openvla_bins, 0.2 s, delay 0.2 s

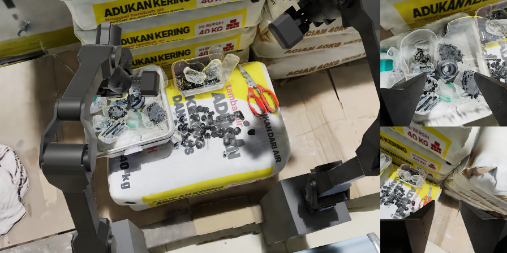R 232 -239 786, -13 -16 98, 78 -63 0, 39. L -156 -92 1003, 19 20 96, 98 2 -20, 79. Camera 1025, 0 -36 -93

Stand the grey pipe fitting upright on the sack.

128 128 128 128 128 128 119 129 130 137 128 128 128 171
